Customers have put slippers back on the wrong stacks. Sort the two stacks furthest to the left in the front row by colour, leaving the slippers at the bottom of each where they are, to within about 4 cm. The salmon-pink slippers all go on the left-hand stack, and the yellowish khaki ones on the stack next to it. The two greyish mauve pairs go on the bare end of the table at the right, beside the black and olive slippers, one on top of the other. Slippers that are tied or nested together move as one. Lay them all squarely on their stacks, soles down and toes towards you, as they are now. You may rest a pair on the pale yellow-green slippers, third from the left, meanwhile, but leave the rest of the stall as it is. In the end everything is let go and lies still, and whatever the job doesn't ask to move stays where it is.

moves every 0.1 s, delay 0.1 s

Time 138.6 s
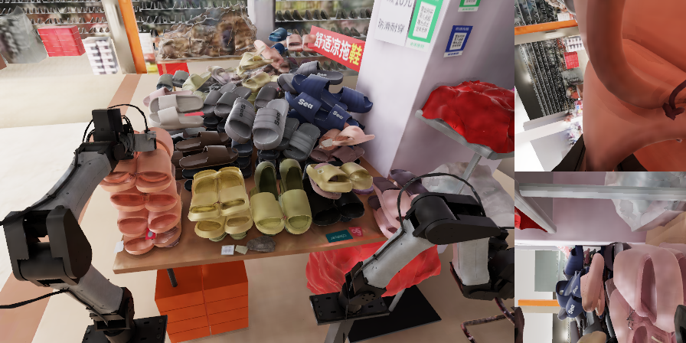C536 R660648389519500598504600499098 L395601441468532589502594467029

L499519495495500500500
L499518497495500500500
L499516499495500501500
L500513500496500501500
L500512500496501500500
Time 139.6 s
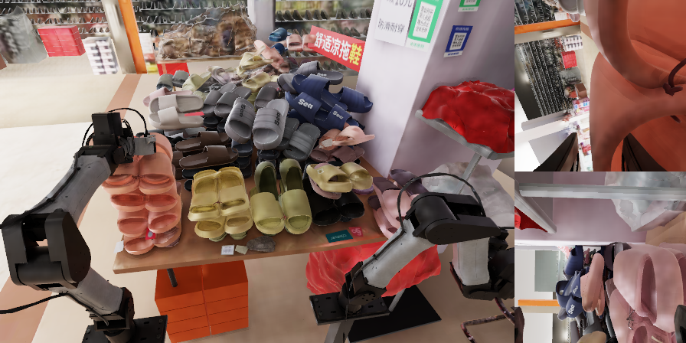C536 R660648389519500598504600499098 L394604440467534588502593464029

L500505502
L500504502
L501504502
L501503502
L501501502
hold
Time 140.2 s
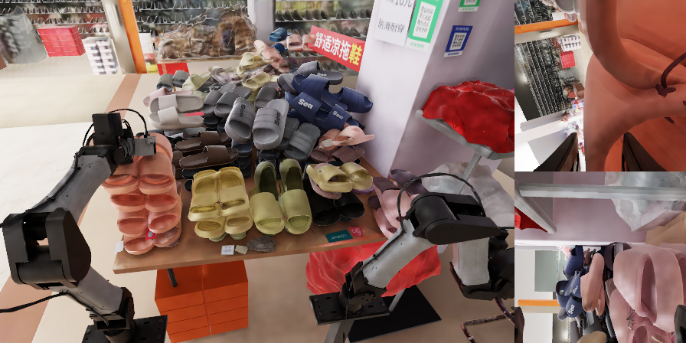C536 R660648389519500598504600499098 L394605440467535588502593463029

hold
L502499498
L503497496
L505494488
L508489481
L510483473
L511475469504499500500
L514468464505500500516
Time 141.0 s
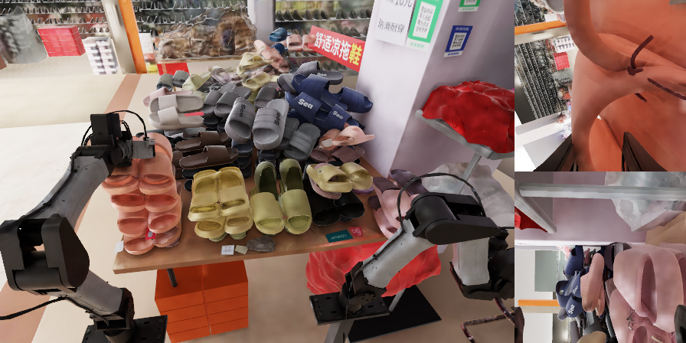C536 R660648389519500598504600499098 L396604434468539586501591459029

L514463460505499500516
L513454459506498500539
L512442460508497500532
L509441463509496499537
L507445466510496499523
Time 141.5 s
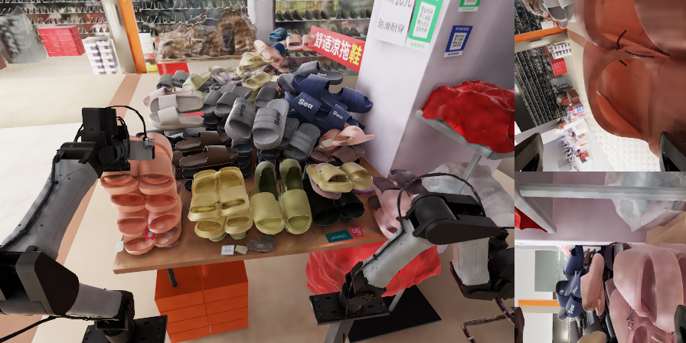C536 R660648389519500598504600499098 L403594419470542586499590456086

L502460477509495499511
L499472486508496499500
L497482491506496499500
L498485492505497499500
L499484493505497499500
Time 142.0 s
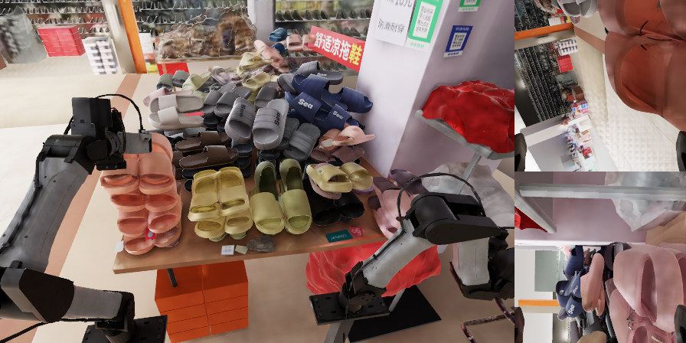C536 R660648389519500598504600499098 L404588415469539587499591459097

L499484493505497498500
L499486494505498499500
L499491495503498499500
L500495497
L500498499
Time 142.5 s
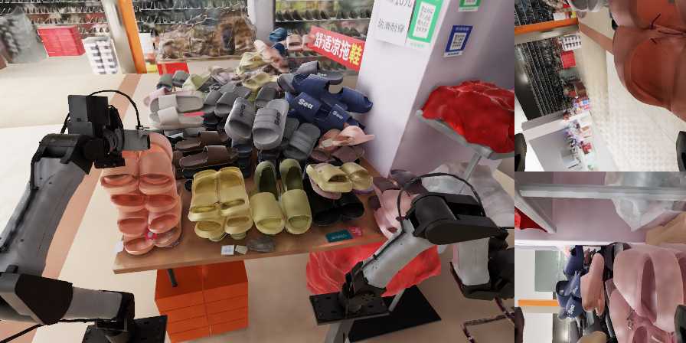C536 R660648389519500598504600499098 L403583413467536587502593463097

hold
hold
hold
hold
hold
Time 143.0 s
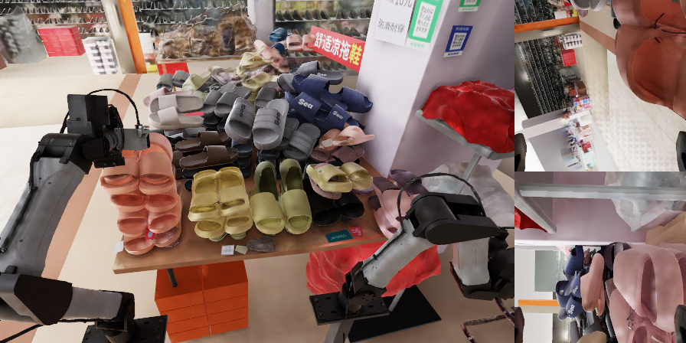C536 R660648389519500598504600499098 L403583413467535587502593463097

hold
hold
hold
hold
hold
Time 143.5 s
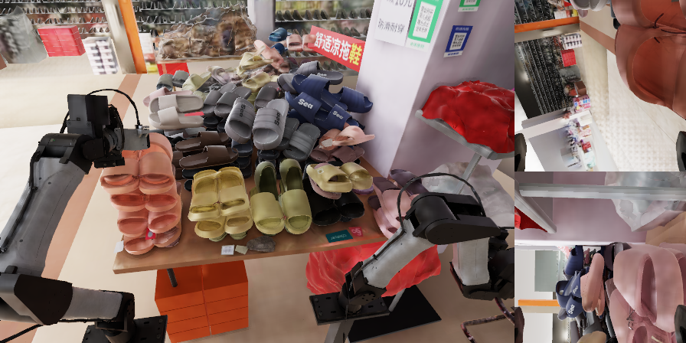C536 R660648389519500598504600499098 L403583413467535587502593463097

hold
hold
hold
hold
hold
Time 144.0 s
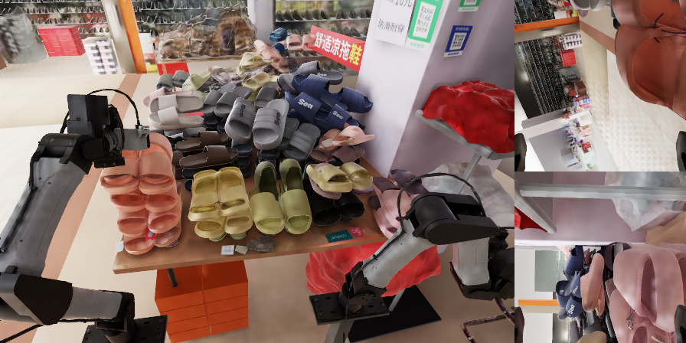C536 R660648389519500598504600499098 L403583413467535587502593463097

done
